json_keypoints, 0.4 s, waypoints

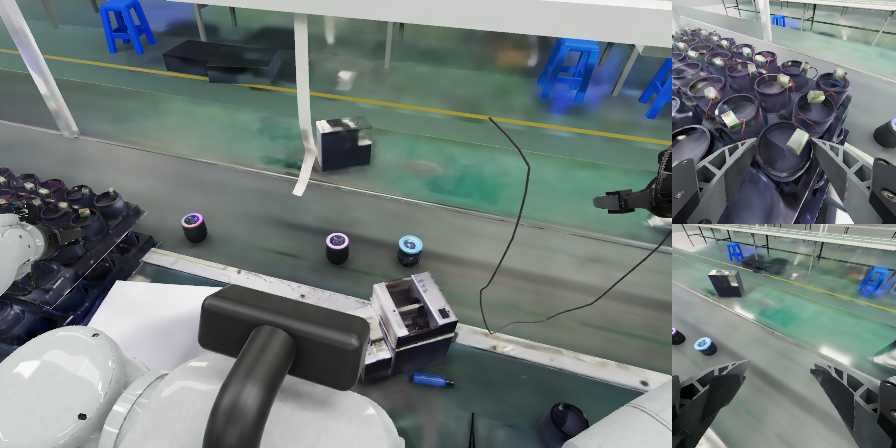R 642 -419 284, 66 39 -64, 51 -86 0, 78. L 322 683 144, 61 47 -64, 62 -79 0, 62. Camera -87 -88 774, 70 22 -68, 31 -95 0
{"right": {"points": [562.6, -466.0, 361.1, 616.5, -376.7, 284.1, 666.8, -461.1, 284.1]}, "left": {"points": [249.8, 626.6, 221.5, 347.5, 650.9, 144.6, 297.4, 715.2, 144.3]}}

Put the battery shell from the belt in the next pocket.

{"right": {"points": [562.2, -466.7, 361.5, 616.1, -377.3, 284.4, 666.5, -462.1, 284.4]}, "left": {"points": [250.9, 625.8, 216.0, 335.8, 666.6, 138.7, 310.3, 698.9, 138.8]}}
